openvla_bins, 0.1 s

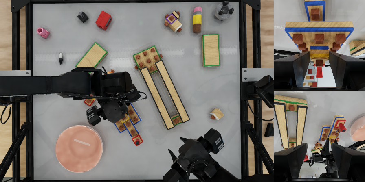R 119 163 516, -44 -26 86, -75 63 -20, 45. L -53 85 633, 38 60 70, 85 -52 -1, 31. Camera 716, -1 -1 -100

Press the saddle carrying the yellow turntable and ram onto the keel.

128 128 128 128 128 128 149 127 128 129 128 128 128 0
